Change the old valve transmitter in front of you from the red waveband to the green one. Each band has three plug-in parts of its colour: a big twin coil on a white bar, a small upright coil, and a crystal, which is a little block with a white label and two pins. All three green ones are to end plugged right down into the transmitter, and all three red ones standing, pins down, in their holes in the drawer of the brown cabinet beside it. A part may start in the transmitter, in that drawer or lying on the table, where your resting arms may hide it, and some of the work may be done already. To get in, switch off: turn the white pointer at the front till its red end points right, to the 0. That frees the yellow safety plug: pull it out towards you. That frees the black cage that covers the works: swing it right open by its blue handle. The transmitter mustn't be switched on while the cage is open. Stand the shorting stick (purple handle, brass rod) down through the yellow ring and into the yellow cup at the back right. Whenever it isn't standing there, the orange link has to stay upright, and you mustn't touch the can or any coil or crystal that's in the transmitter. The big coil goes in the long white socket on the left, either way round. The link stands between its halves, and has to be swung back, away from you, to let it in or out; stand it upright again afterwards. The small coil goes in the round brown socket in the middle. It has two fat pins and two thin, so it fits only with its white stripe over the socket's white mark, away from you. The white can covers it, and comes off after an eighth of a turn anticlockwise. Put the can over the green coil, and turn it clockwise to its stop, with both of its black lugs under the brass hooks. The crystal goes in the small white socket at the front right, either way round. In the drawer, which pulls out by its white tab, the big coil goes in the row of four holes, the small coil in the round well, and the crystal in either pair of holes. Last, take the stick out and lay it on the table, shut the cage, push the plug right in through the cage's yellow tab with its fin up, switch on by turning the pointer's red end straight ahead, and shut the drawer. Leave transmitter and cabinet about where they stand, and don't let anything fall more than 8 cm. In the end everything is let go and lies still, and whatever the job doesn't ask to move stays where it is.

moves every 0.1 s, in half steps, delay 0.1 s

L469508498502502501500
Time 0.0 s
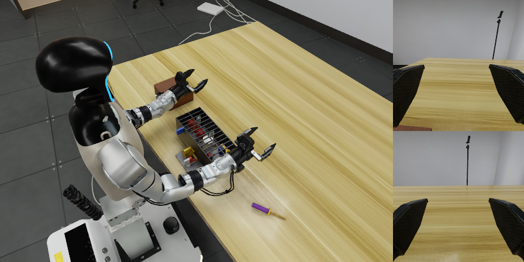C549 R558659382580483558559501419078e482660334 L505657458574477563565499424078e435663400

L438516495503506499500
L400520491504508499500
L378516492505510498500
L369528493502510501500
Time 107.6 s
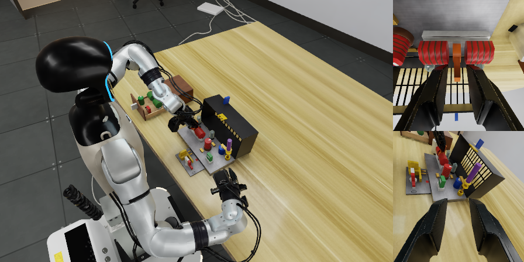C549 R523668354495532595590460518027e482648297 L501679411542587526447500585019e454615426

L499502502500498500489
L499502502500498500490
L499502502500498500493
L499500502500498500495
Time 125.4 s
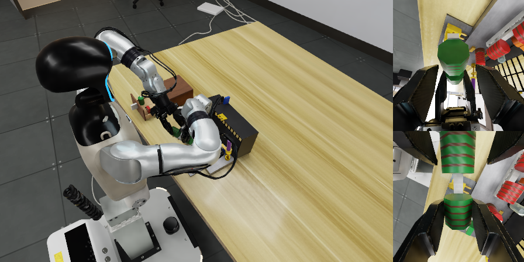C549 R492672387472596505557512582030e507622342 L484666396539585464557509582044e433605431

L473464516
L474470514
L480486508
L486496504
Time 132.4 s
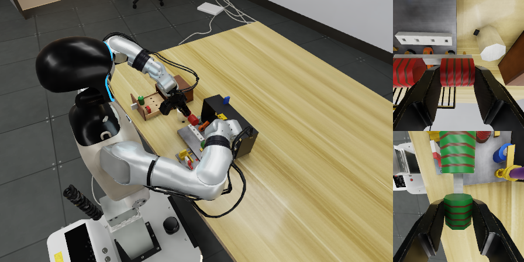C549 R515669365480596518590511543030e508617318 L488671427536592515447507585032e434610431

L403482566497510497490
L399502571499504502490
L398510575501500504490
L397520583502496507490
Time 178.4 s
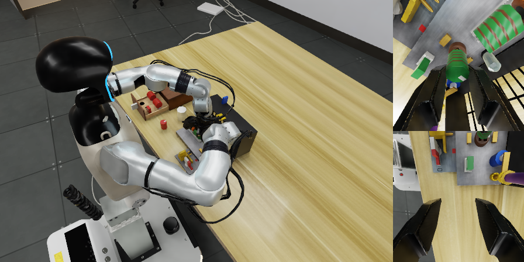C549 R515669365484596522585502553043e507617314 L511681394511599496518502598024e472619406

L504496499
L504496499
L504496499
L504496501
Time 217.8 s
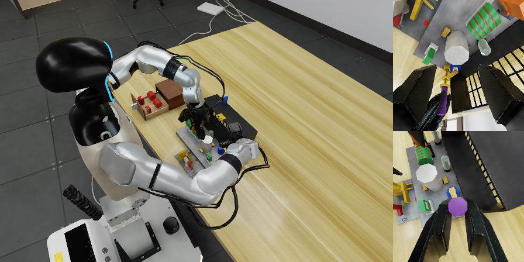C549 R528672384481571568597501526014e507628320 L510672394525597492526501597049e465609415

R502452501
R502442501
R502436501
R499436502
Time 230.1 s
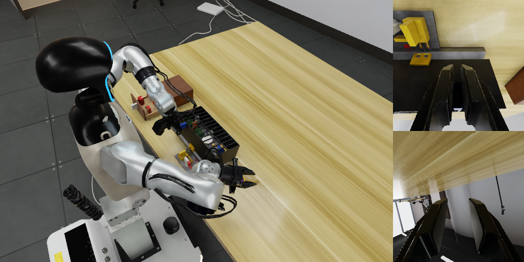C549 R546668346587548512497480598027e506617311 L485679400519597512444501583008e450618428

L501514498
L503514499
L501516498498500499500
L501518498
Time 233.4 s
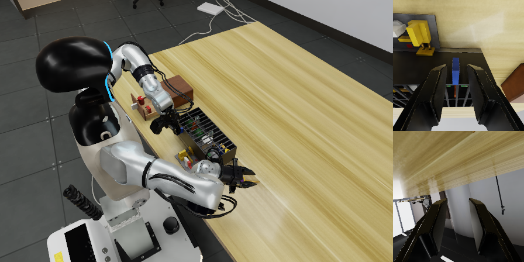C549 R546668346587548512497480598027e506617311 L483672399519597512442501582024e449616428

L487472457493506508500
L493498434489510513500
L515534425489506513500
L536556438492500510500e573530453
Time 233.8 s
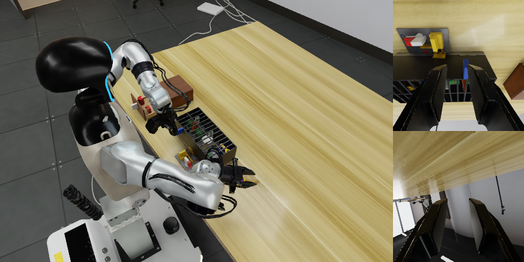C549 R546668346587548512497480598027e506617311 L482670390514599507446502584024e453615425

L539562461498494506500e557528456
L534554480501494503500
L520530492
L508514496
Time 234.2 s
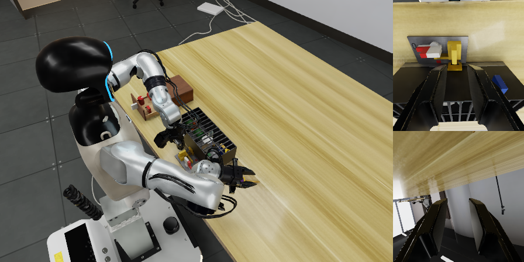C549 R546668346587548512497480598027e506617311 L488680385510599507443500583024e462619420

hold
L499500496
L499500496
L499500496
L499500496
L500500494
L499500496
L499500496
L499500496
L501500496
L499500496
L501516496
L503530497
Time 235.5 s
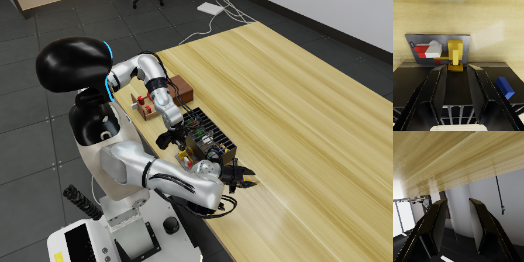C549 R546668346587548512497480598027e506617311 L488680385511599506444501583024e462620419

L504538499
L505528504
L505522504
L504518501
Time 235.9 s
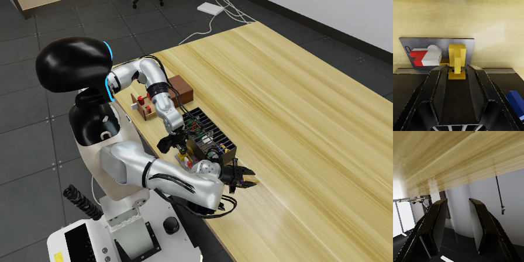C549 R546668346587548512497480598027e506617311 L489686385511599507443501582024e463623418

L502520501
L502518501
L502518501
L502518501
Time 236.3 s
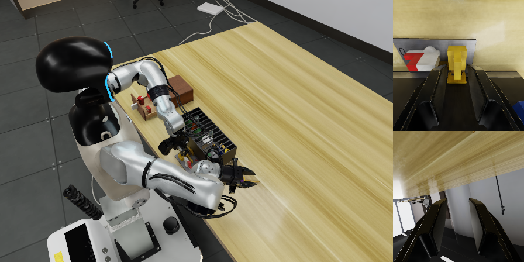C549 R546668346587548512497480598027e506617311 L490689385511599507443501582024e463624418

L500514500
L500508500500502500477
L501504498500502500477
L499502497500502500489
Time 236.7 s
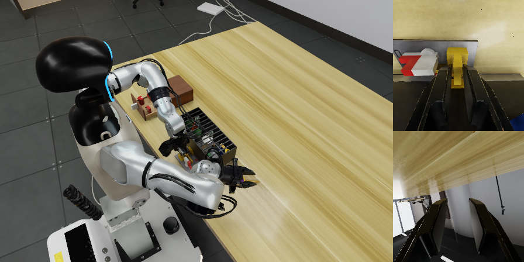C549 R546668346587548512497480598027e506617311 L490690385511599506443501582008e463625417

L498502499500502500494
L499502497500502500494
L498502499499502502494
hold
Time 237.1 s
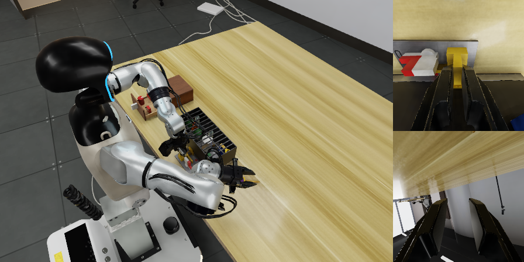C549 R546668346587548512497480598027e506617311 L490690385511599507444501583008e463625417

hold
hold
hold
hold
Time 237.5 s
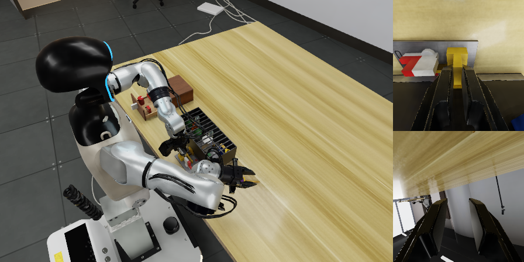C549 R546668346587548512497480598027e506617311 L490690385511599506444501583008e463625417

L504502501
L509500505500498500494
L508500507
L504500506
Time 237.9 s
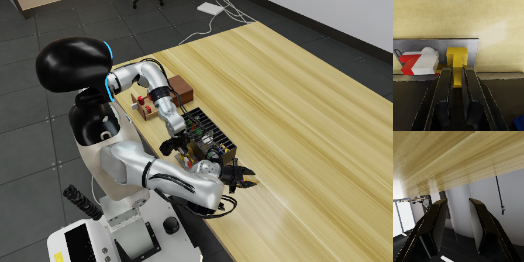C549 R546668346587548512497480598027e506617311 L491690386511599506445501583008e463625417

L503500503
L501500503
hold
hold
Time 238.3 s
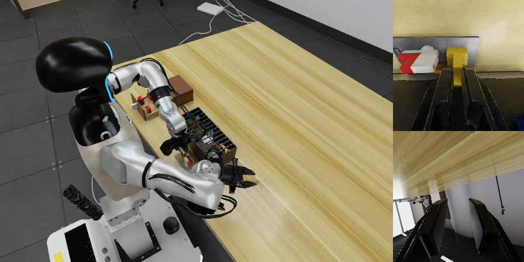C549 R546668346587548512497480598027e506617311 L491690386511599506445501583008e463625417

hold
L508500507
L513500511
L517500512501498498494
L513500511
L513500511
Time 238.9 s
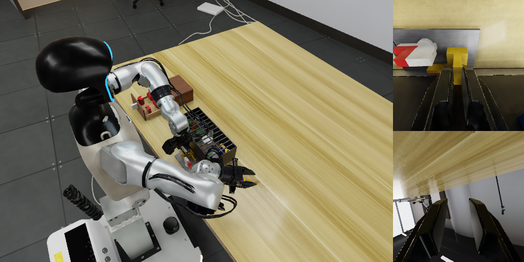C549 R546668346587548512497480598027e506617311 L493690387511599506444501583008e463625417

L515500512502498501494
L515500512
L511500510
L511500510501496496494
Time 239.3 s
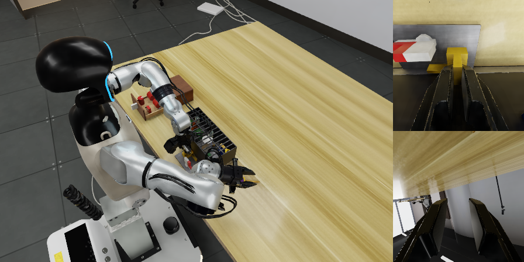C549 R546668346587548512497480598027e506617311 L494690388509599506445500583008e464624417

L509500510502496494494
L509500510502496494494
L509500510502496494494
L509500510504496495494
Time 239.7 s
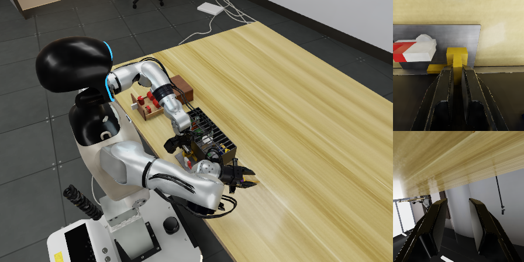C549 R546668346587548512497480598027e506617311 L494690388509599506445500583008e464624417

L509500510504496495494
L509500510504496495494
L511500510503496497494
L509500510503496497494
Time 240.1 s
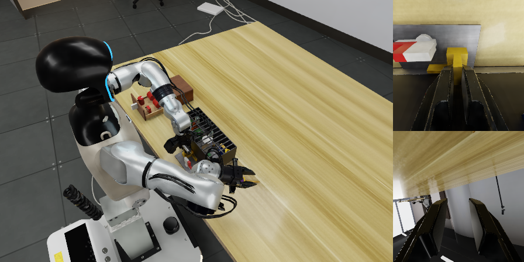C549 R546668346587548512497480598027e506617311 L494690388509599506444500583008e464624417

L509500510503496497494
L511500510502496494494
L509500510502496494494
L506500506502496494494
L503500503502496494494
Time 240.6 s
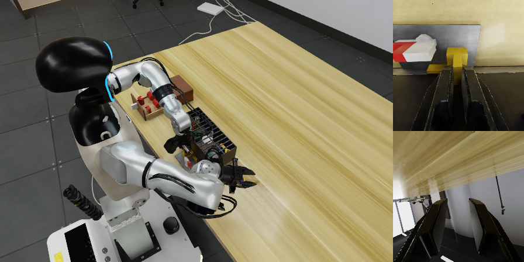C549 R546668346587548512497480598027e506617311 L494690388509599506444500583008e464624417

L503500503503496497515
L503500503503498497515
L503500503503500499512
hold
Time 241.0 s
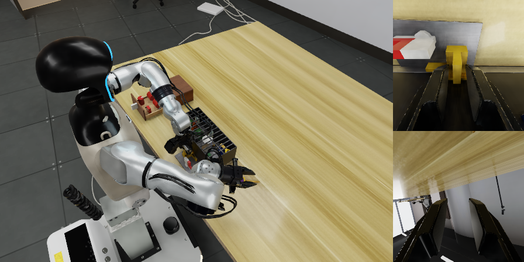C549 R546668346587548512497480598027e506617311 L494690388511599507442501582021e464624417

hold
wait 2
L499484497
L497470497
L494440494
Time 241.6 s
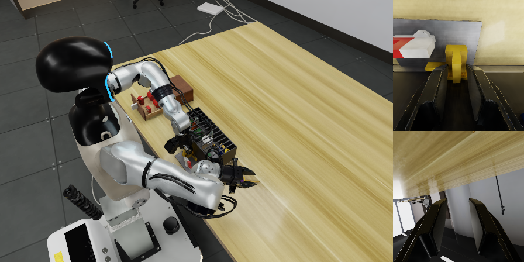C549 R546668346587548512497480598027e506617311 L494689388512599508443500582021e463623417

L492420493
L491424490
L489436488
L489464482496516501500
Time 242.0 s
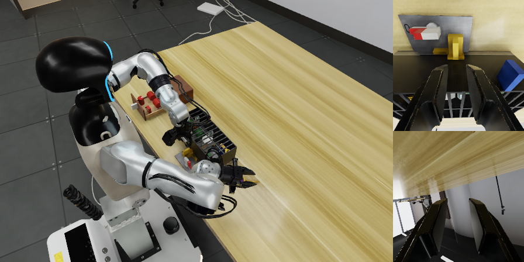C549 R546668346587548512497480598027e506617311 L493677388512599508443500582021e462617419

L491482476494532498500
L490498467495558496500
L494500462494572492500
L497504465497580490506
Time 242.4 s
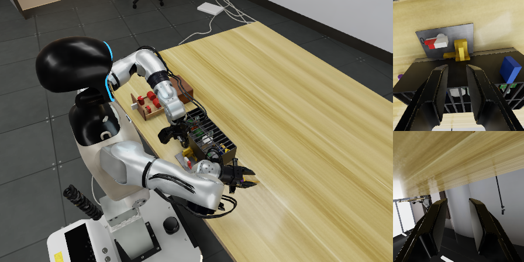C549 R546668346587548512497480598027e506617311 L492675383515599501467504594021e462615419

L498508468496584492506
L500508477498584493507
L502510482498584495500
L504510489501582498505
